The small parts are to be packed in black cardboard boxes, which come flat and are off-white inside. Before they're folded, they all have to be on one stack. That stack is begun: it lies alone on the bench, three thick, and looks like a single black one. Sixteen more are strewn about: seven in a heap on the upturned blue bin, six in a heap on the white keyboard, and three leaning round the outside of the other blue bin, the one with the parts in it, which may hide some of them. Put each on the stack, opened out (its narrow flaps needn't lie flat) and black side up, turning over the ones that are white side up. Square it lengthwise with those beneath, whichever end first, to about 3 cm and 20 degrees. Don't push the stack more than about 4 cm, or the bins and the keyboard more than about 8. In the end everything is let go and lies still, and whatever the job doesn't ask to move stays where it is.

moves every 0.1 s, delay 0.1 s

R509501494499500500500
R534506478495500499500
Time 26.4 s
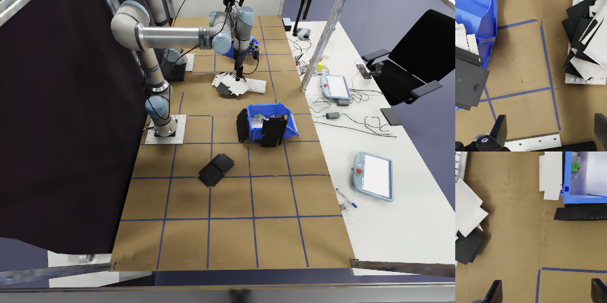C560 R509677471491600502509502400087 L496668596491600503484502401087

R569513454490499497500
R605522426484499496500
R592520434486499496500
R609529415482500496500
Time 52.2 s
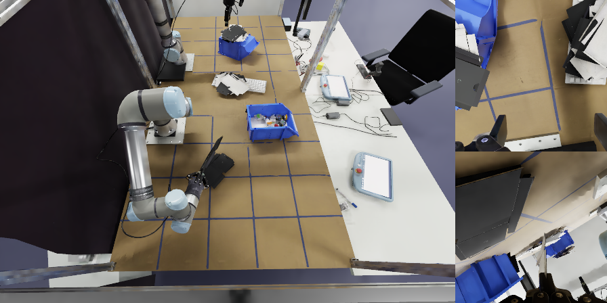C560 R462726347517532593418452532001 L496668596491600503484502401087

R501500501512522565499
R501500500515527578499
R501500500516530585499
R501499500517531589499
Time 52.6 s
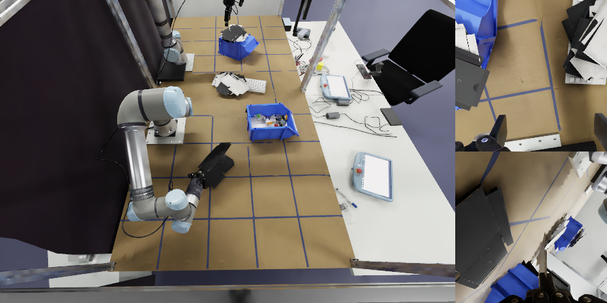C560 R462726348517532593453419536001 L496668596491600503484502401087

R501505500513524570499
R501511500509518551499
R501517500506511533499
R502522500503506518499
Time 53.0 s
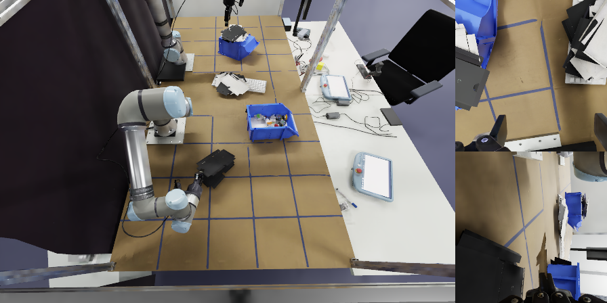C560 R462727348517532593513406530001 L496668596491600503484502401087

R502524501501503509499
R502519501501501504499
R500519499
R498519497
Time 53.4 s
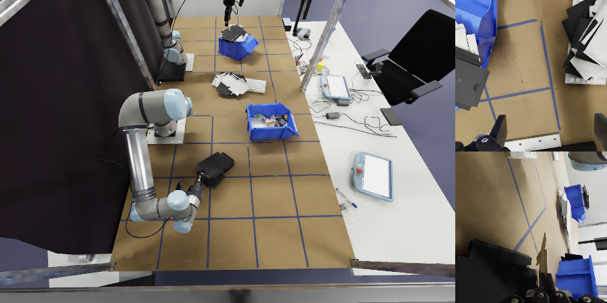C560 R462732348516532593525407528001 L496668596491600503484502401087

R497521496
R496520495
R496520494
R495521494
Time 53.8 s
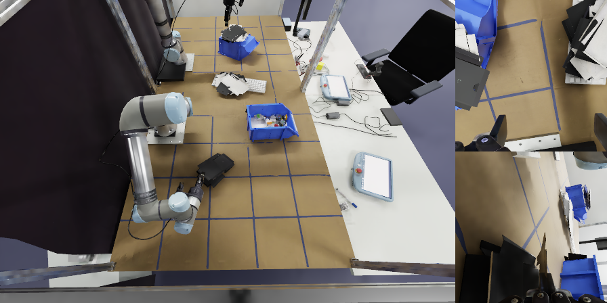C560 R462736347516532593525407527001 L496668596491600503484502401087

R495521494
R496517495
R498513496
R499510497499500500527
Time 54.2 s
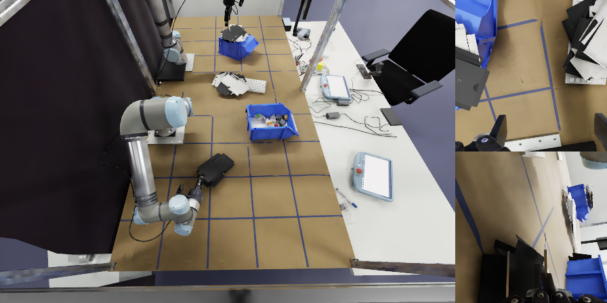C560 R461741346516532593525407527001 L496668596491600503484502401087

R499507498499500500527
R499505497499500500527
R498504497499500500527
R494502493500500500520
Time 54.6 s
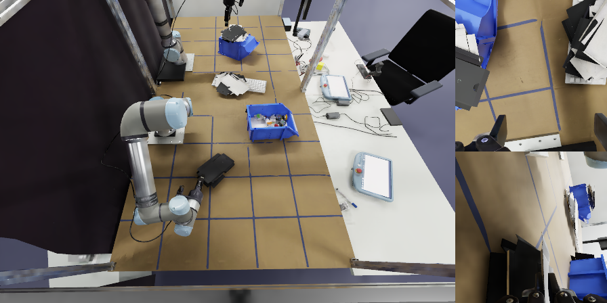C560 R460743346516532593525407528015 L496668596491600503484502401087

R491502489500500500505
R487501485
R487500486
R486500485
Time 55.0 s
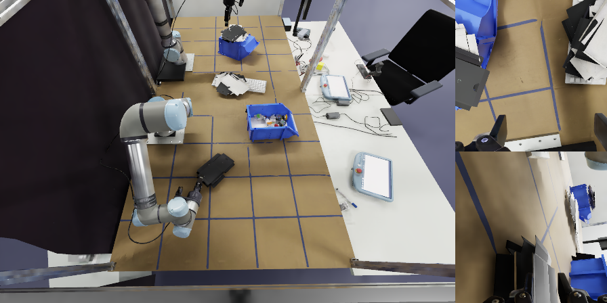C560 R459743344516532593525407528028 L496668596491600503484502401087

R486500484
R486501484
R487501484
R490501487
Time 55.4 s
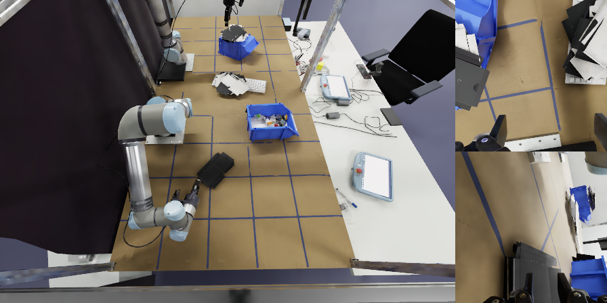C560 R455743340516532593525407528028 L496668596491600503484502401087

R491495490
R493489492
R494483493
R494480493
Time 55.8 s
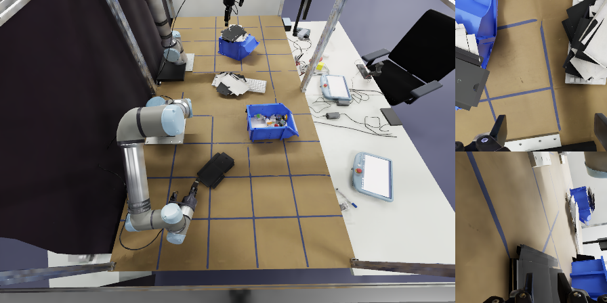C560 R453742338516532593525407527028 L496668596491600503484502401087

R494477492
R494476492
R495480494
R497485495
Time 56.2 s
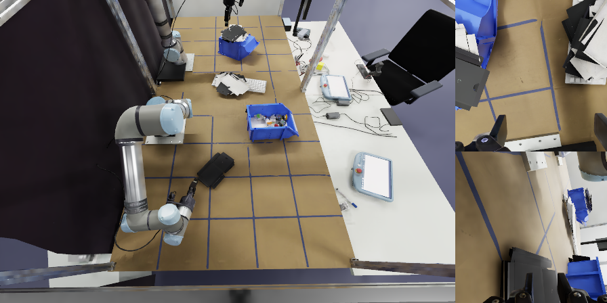C560 R452737336516532593525407527028 L496668596491600503484502401087

R498491497
R499494497
R499497498
R499498498
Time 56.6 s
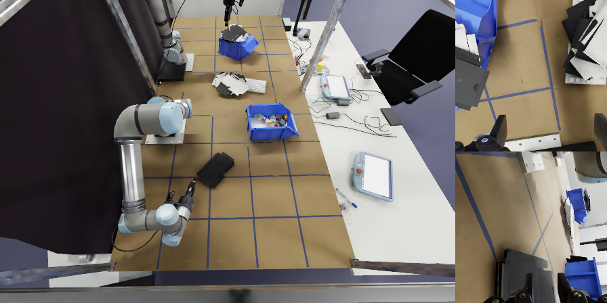C560 R451735336516532593525407527028 L496668596491600503484502401087

R499498499
R500499499
hold
hold
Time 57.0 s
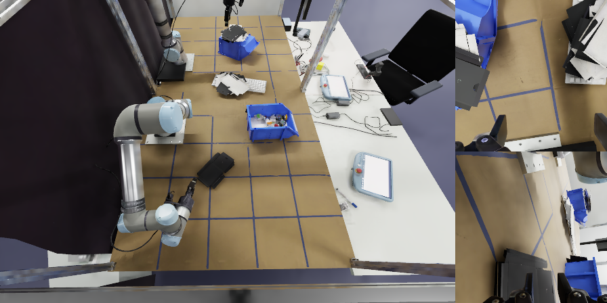C560 R451734335516532593525407528028 L496668596491600503484502401087

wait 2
R504500503
R515496511502502501500
R533491524504504502500
R554485540507507504500
R575479558510510507500
R593472577514513509500
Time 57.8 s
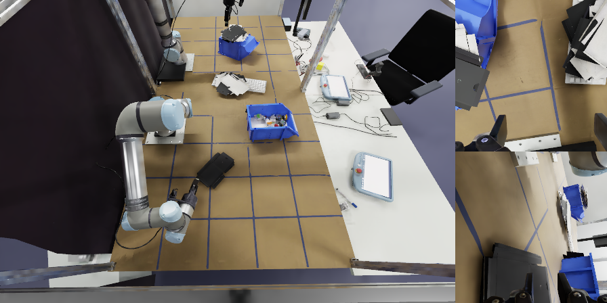C560 R458732340518530593527407525028 L496668596491600503484502401087

R577477565512511508500
R585473578514512511500
R592470593517514513500
R574475577514511511500
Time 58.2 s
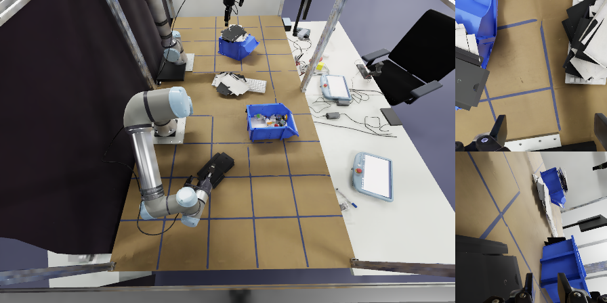C560 R478726357526522594536407512028 L496668596491600503484502401087

R582471595517513515500
R586469610520514518500
R568475591517512516500
R571473608520513520500
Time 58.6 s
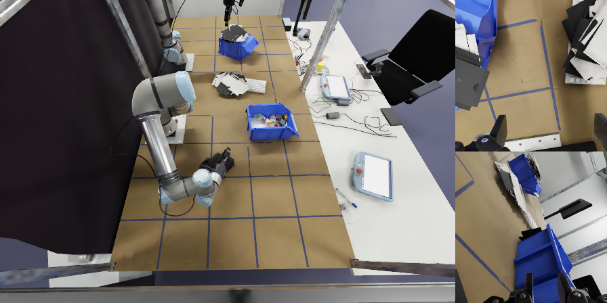C560 R498719379534513593547412495028 L496668596491600503484502401087

R569474621522515523500
R553479599518512519500
R551480614521513523500
R544484623523514527500
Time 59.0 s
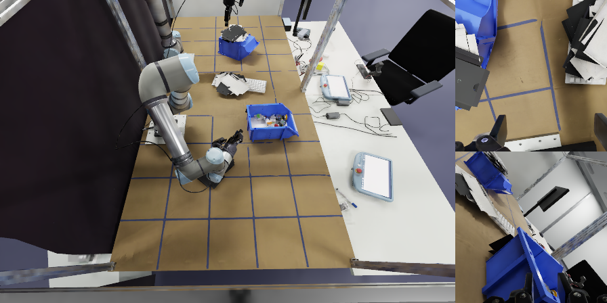C560 R515713405543504590559423476028 L496668596491600503484502401087

R533488599518511522500
R526492609520513526500
R516497614521513529500
R507502623523515533500
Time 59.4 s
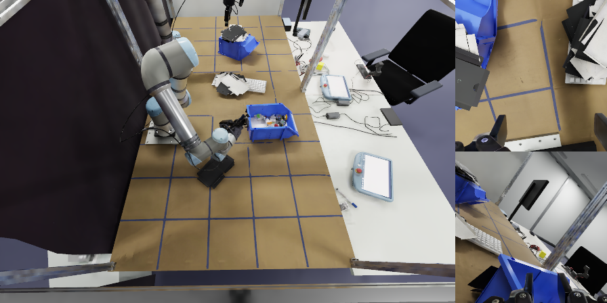C560 R524709432552499586569442458028 L496668596491600503484502401087

R495509625523516535500
R483515620522516535500
R473520609520515534500
R465524595518514532500
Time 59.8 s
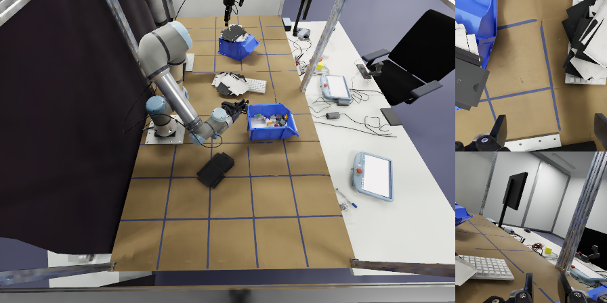C560 R524710461562500578575472440028 L496668596491600503484502401087

R461525580515512529500
R461524564513510525500
R465521549510508520500
R473517534507506514500
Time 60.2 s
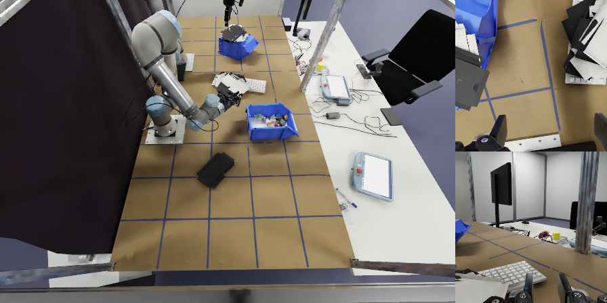C560 R516716481569507572572498431028 L496668596491600503484502401087

R482511522504504509500
R489507512502503505500
R494504507501502503500
R496503503
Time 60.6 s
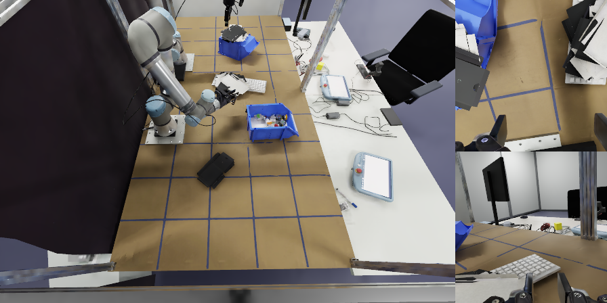C560 R511718488572510569569508428028 L496668596491600503484502401087

R498502502
R498501501
hold
hold
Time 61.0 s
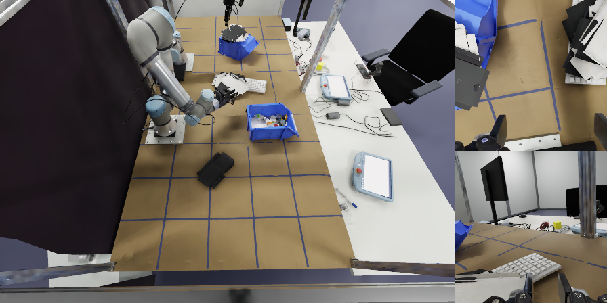C560 R510719488572511569568509427028 L496668596491600503484502401087

R501503499
R505510497501504502500
R509519492502509505500
R513530486503516508500
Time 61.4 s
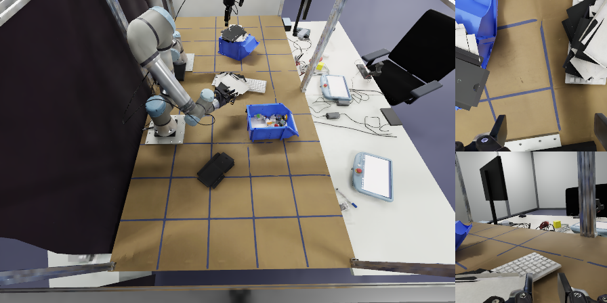C560 R510720488573511568567510427028 L496668596491600503484502401087

R516539480504522510500
R516545473506527511500
R513547467507531511500
R509546463509534510500
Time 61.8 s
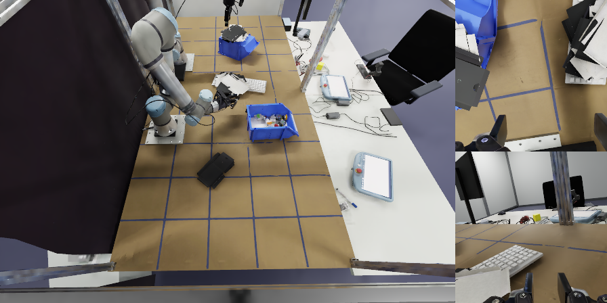C560 R514728484582515555553517417028 L496668596491600503484502401087

R503542459510534508500
R498536458510533506500
R493530460510531504500
R491523465509526503500
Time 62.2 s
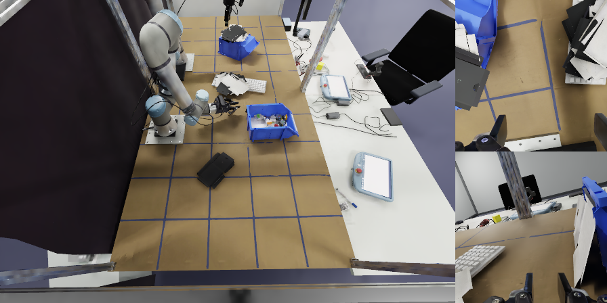C560 R515739475593519532526527407028 L496668596491600503484502401087

R491516473507520502500
R494510482505513501500
R496505490503507500500
R498503495501504500500
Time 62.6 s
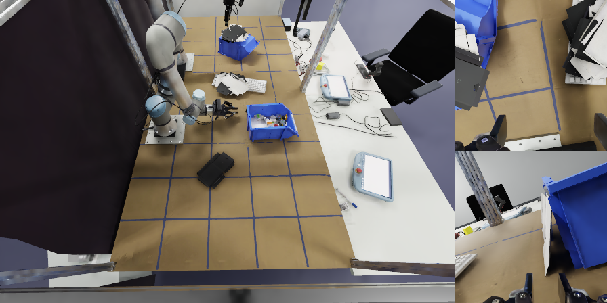C560 R513743468597519516509533406028 L496668596491600503484502401087

R500501497
hold
hold
hold
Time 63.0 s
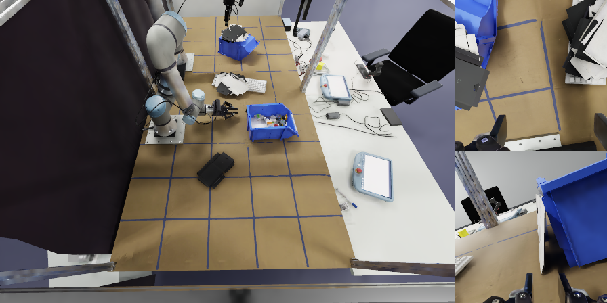C560 R513744467597519513506534406028 L496668596491600503484502401087

hold
hold
R507501501
R512502502
R517503503500499499500
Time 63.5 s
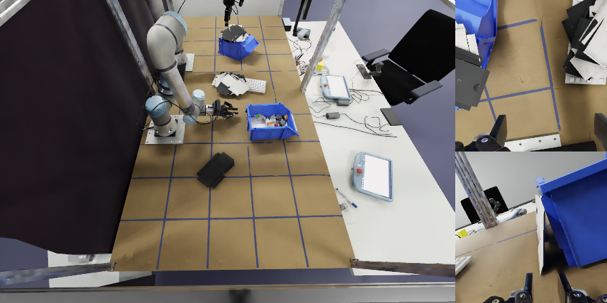C560 R513744467597519513506533406028 L496668596491600503484502401087

R518503503
R520503503
R521503503
R523504503
